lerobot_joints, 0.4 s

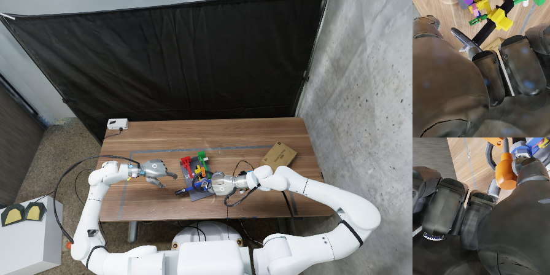R joints 102 -75 -159 -143 -65 27 -14, 372 -50 331, 70 20 -68, 21 -98 -7, 22, tips -40 -149 230, -39 -181 233, -13 -144 130, 6 -146 130, 25 -150 123. L joints 40 64 4 -100 -6 -62 -53, 401 188 292, -1 -29 -96, 54 -81 24, 50, tips -40 134 237, -40 193 237, -12 143 138, 9 144 134, 28 149 125. Camera -86 2 1391, 56 -1 -83, -4 -100 -2
{"right_j1.pos": 102.3, "right_j2.pos": -75.2, "right_j3.pos": -158.6, "right_j4.pos": -143.2, "right_j5.pos": -65.4, "right_j6.pos": 26.6, "right_j7.pos": -13.8, "right_grip.pos": 23, "right_thumb_x.pos": -40.1, "right_thumb_y.pos": -148.6, "right_thumb_z.pos": 230.4, "right_index_x.pos": -39.2, "right_index_y.pos": -180.7, "right_index_z.pos": 232.6, "right_middle_x.pos": -13.3, "right_middle_y.pos": -144.2, "right_middle_z.pos": 130.4, "right_ring_x.pos": 6.0, "right_ring_y.pos": -145.7, "right_ring_z.pos": 130.1, "right_little_x.pos": 24.7, "right_little_y.pos": -150.5, "right_little_z.pos": 122.7, "left_j1.pos": 39.9, "left_j2.pos": 64.1, "left_j3.pos": 4.3, "left_j4.pos": -100.1, "left_j5.pos": -5.8, "left_j6.pos": -61.7, "left_j7.pos": -53.0, "left_grip.pos": 52, "left_thumb_x.pos": -40.2, "left_thumb_y.pos": 134.4, "left_thumb_z.pos": 237.0, "left_index_x.pos": -40.5, "left_index_y.pos": 193.2, "left_index_z.pos": 236.8, "left_middle_x.pos": -12.1, "left_middle_y.pos": 143.0, "left_middle_z.pos": 138.0, "left_ring_x.pos": 8.6, "left_ring_y.pos": 144.0, "left_ring_z.pos": 133.6, "left_little_x.pos": 28.4, "left_little_y.pos": 149.3, "left_little_z.pos": 125.4}

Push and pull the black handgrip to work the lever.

{"right_j1.pos": 94.6, "right_j2.pos": -68.3, "right_j3.pos": -154.6, "right_j4.pos": -144.1, "right_j5.pos": -63.8, "right_j6.pos": 18.9, "right_j7.pos": -11.2, "right_grip.pos": 0, "right_thumb_x.pos": -40.1, "right_thumb_y.pos": -148.5, "right_thumb_z.pos": 230.5, "right_index_x.pos": -39.1, "right_index_y.pos": -180.5, "right_index_z.pos": 232.5, "right_middle_x.pos": -13.3, "right_middle_y.pos": -144.2, "right_middle_z.pos": 130.4, "right_ring_x.pos": 6.0, "right_ring_y.pos": -145.7, "right_ring_z.pos": 130.1, "right_little_x.pos": 24.7, "right_little_y.pos": -150.5, "right_little_z.pos": 122.7, "left_j1.pos": 39.9, "left_j2.pos": 64.1, "left_j3.pos": 4.3, "left_j4.pos": -100.1, "left_j5.pos": -5.8, "left_j6.pos": -61.7, "left_j7.pos": -53.0, "left_grip.pos": 53, "left_thumb_x.pos": -40.5, "left_thumb_y.pos": 134.3, "left_thumb_z.pos": 237.1, "left_index_x.pos": -40.5, "left_index_y.pos": 193.2, "left_index_z.pos": 236.8, "left_middle_x.pos": -12.1, "left_middle_y.pos": 143.0, "left_middle_z.pos": 138.0, "left_ring_x.pos": 8.7, "left_ring_y.pos": 143.8, "left_ring_z.pos": 133.7, "left_little_x.pos": 28.3, "left_little_y.pos": 149.5, "left_little_z.pos": 125.3}
